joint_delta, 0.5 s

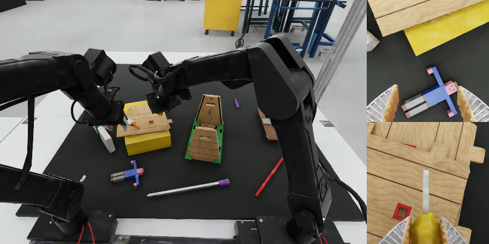R joints 51 119 94 -28 10 13, 367 107 135, 50 33 -80, 55 -84 -1, 19. L joints -15 64 52 -57 4 -12, 231 211 163, 31 -15 -94, -9 -99 13, 44. Camera -208 -4 563, 76 3 -65, 4 -100 0

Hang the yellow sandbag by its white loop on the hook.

R428304265742363368481 L546596659487731528501
